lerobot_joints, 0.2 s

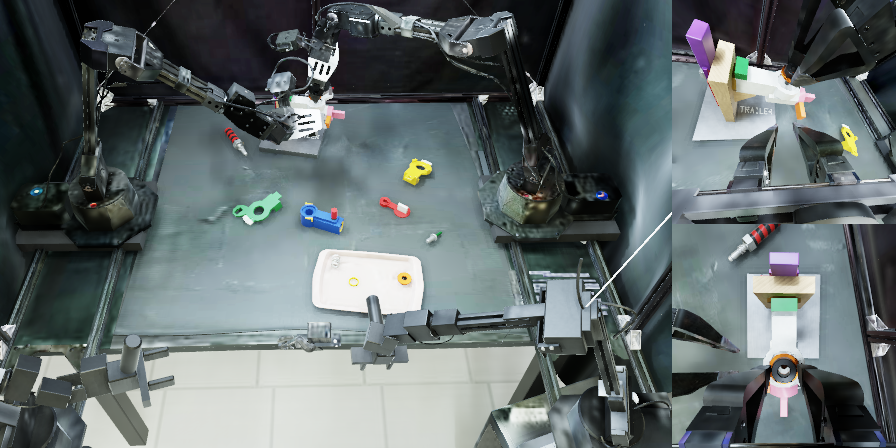R joints -32 27 -20 5 67 -21, 263 2 157, 6 26 -96, 98 -19 1, 23. L joints 7 16 25 82 42 -142, 193 21 110, 71 -41 -57, -23 -90 37, 22. Camera -883 -16 1017, 65 -2 -76, -2 -100 0
{"right_j1.pos": -31.8, "right_j2.pos": 27.0, "right_j3.pos": -19.7, "right_j4.pos": 5.4, "right_j5.pos": 67.1, "right_j6.pos": -21.0, "right_grip.pos": 38, "left_j1.pos": 7.1, "left_j2.pos": 16.5, "left_j3.pos": 25.1, "left_j4.pos": 81.8, "left_j5.pos": 41.6, "left_j6.pos": -141.8, "left_grip.pos": 36}

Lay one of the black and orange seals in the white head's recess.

{"right_j1.pos": -31.7, "right_j2.pos": 27.8, "right_j3.pos": -19.3, "right_j4.pos": 5.4, "right_j5.pos": 66.9, "right_j6.pos": -21.0, "right_grip.pos": 0, "left_j1.pos": 7.1, "left_j2.pos": 16.5, "left_j3.pos": 25.1, "left_j4.pos": 81.8, "left_j5.pos": 41.6, "left_j6.pos": -141.8, "left_grip.pos": 38}
